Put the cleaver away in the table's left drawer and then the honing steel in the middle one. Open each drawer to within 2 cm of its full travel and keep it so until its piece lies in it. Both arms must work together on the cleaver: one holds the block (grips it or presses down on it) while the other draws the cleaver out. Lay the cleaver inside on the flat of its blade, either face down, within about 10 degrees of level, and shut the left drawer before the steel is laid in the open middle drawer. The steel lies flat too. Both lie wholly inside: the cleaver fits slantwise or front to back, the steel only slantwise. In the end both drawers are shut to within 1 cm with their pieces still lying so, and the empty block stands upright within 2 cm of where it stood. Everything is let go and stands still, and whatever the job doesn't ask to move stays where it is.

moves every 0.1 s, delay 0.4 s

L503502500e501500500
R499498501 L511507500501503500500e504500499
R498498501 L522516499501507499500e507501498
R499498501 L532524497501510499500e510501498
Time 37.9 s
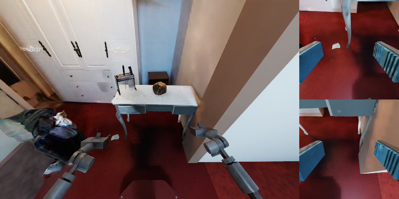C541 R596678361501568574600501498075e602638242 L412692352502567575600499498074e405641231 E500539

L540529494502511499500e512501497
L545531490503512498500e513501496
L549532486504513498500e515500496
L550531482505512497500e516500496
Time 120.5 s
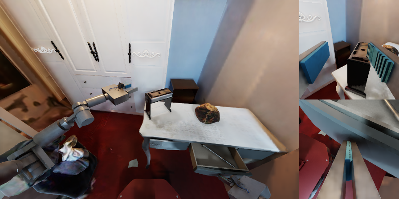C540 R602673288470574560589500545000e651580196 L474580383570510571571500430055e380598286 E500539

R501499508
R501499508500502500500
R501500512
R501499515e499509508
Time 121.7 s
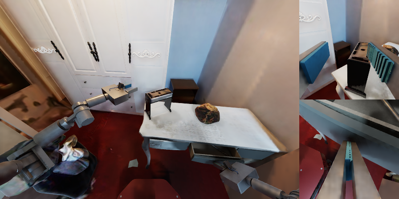C540 R603673304473574561592500540000e648593203 L474580383570510571571500430055e380598286 E500539

R501499514
R501499515e501505512
R501499514500501500500e501504512
R501499514
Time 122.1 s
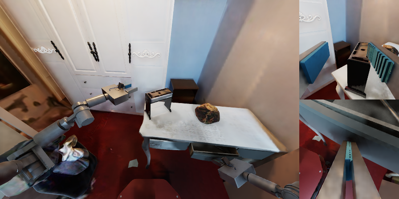C540 R604673308474574562592500539000e647595205 L474580383570510571571500430055e380598286 E500539

R501499515500501500500
R501499515
R501499508
R501499508500502500500
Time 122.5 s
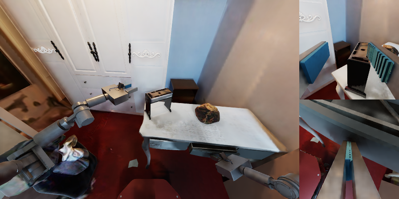C540 R604673314475575562593500537000e646599210 L474580383570510571571500430055e380598286 E500539

R501499512
R501499514
R501499511
R501499507
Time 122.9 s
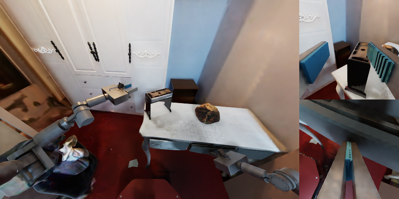C540 R604673319476575562593500536000e646601214 L474580383570510571571500430055e380598286 E500539

R500499505500501500500
R500499505
R500499505
R500492493
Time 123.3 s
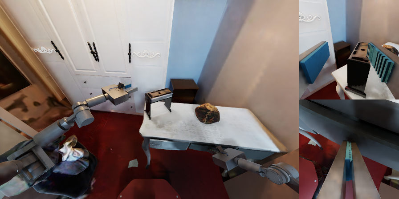C540 R605673324477575562594500535000e645604218 L474580383570510571571500430055e380598286 E500539

R500485481
R504481477500500500540
R508479476500500499540
R510478476500500499535
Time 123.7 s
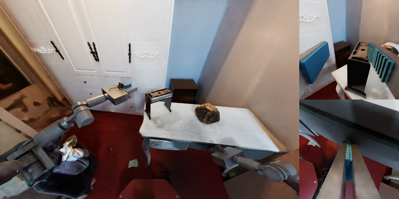C540 R604671324477575563594500534000e645603217 L474580383570510571571500430055e380598286 E500539

R510478476500500500515
R506488487
R502498497
hold
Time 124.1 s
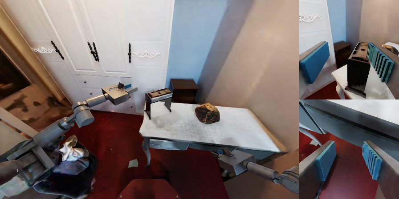C540 R608662314478575563594499534051e649595209 L474580383570510571571500430055e380598286 E500539

hold
hold
hold
hold
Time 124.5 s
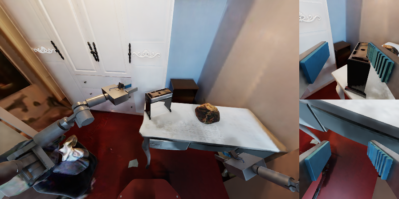C540 R609658311478574563594499533055e651589206 L474580383570510571571500430055e380598286 E500539

hold
hold
hold
hold
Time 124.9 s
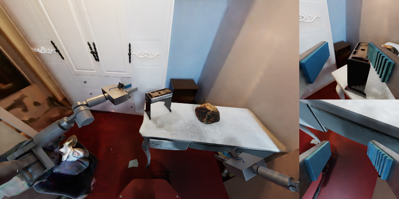C540 R609658311478574563594499533055e651589206 L474580383570510571571500430055e380598286 E500539

hold
hold
hold
hold
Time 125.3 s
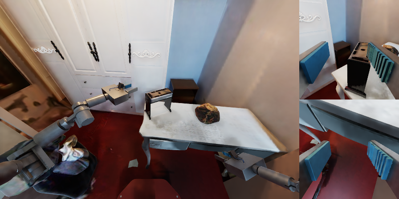C540 R609658311478574563594499533055e651589206 L474580383570510571571500430055e380598286 E500539

done
